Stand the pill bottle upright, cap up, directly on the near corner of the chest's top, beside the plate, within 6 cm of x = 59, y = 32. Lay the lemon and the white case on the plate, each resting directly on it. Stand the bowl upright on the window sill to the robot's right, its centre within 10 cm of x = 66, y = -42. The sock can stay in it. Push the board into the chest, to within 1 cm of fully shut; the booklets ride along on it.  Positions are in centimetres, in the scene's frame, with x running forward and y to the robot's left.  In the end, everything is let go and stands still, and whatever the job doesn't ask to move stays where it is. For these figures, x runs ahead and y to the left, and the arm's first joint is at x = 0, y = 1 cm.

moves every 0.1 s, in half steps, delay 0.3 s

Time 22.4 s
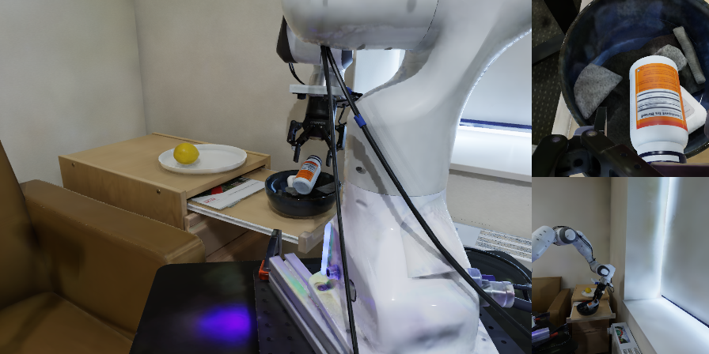C520 R523576486481588457410501543076e528441422

R492530506
R492526509
R492520509
R492516509
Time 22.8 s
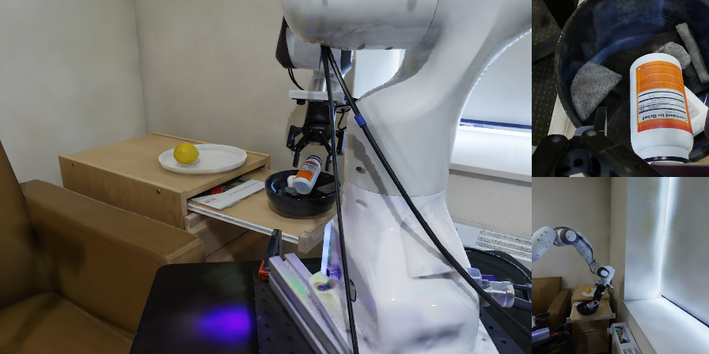C520 R523579486481588457410501543076e528443423

R493512510
R493510510
R493510510
R493510508
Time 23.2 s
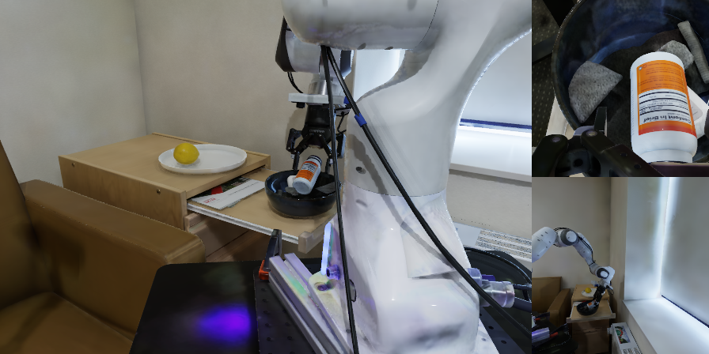C520 R523581485481588457410501543076e528443424

R496508505
R500504503
hold
hold
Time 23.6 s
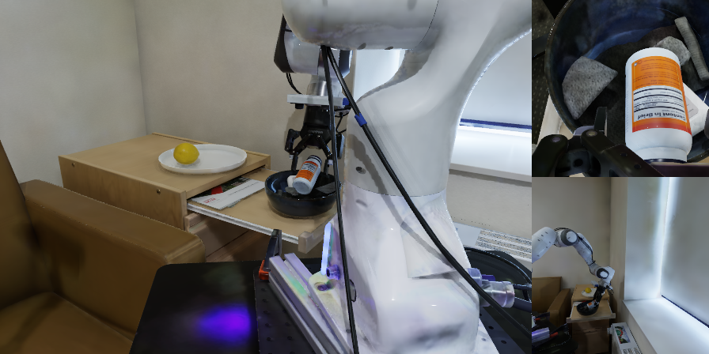C520 R522582487481589459410500543076e528444424

hold
R503498500498500501460
R503498500498500501460
R502498499498500501460
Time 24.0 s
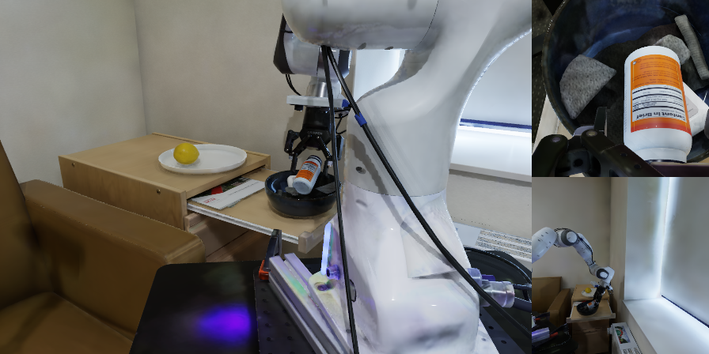C520 R522582487481589459409500542076e528444424

R499500498498500501460
R498500497498500501460
R498500497498500501460
R498500497498500501460
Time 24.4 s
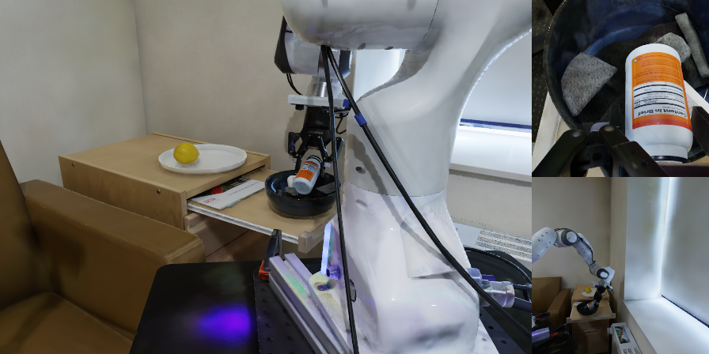C520 R522582487481589459410500543053e528444424

R498500497497500500460
hold
hold
hold
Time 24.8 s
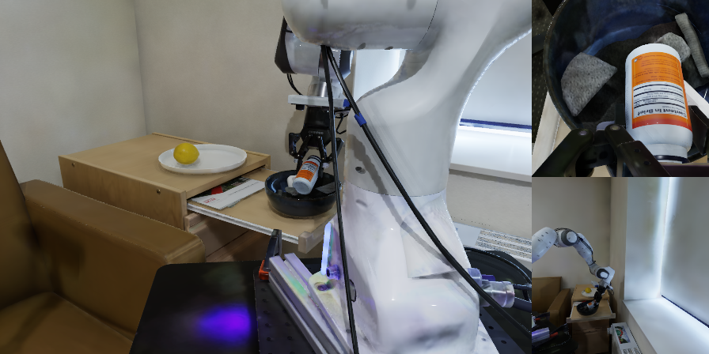C520 R522582487480589459410500543050e528444424

hold
hold
hold
hold
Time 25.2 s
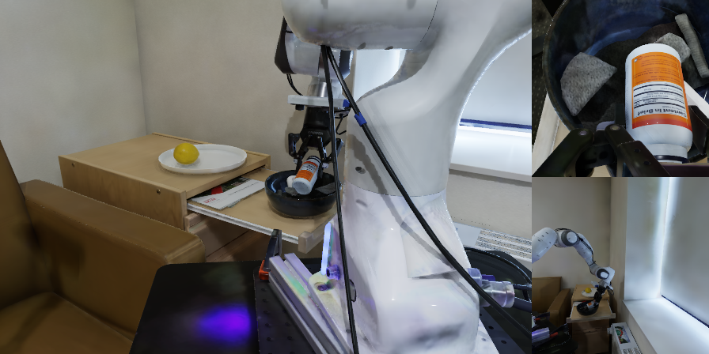C520 R522582487480589458409500542050e528444424

hold
R488456501508500497490
R475416504514500492490
R449396506529500485490
R428390502541502479490
R416414491545500476490
R413440478543500475490
R422464476540500477490
R429480479539500478490
